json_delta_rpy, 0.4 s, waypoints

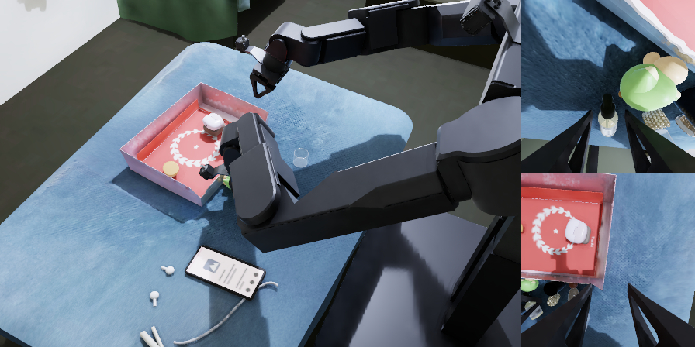R 542 -154 129, 34 2 -94, 2 -100 -1, 51. L 438 79 19, -24 -10 -97, 39 -92 0, 48. Camera 75 741 928, 31 -59 -74, -88 -47 0

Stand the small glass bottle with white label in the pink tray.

{"right": {"position": {"x": -0.3, "y": -0.4, "z": 0.4}, "rotation": {"roll": -0.1, "pitch": -0.1, "yaw": 0.2}}, "left": {"position": {"x": 0.8, "y": 1.0, "z": -0.9}, "rotation": {"roll": 0.1, "pitch": -0.8, "yaw": -0.2}, "grip": 0.17}}
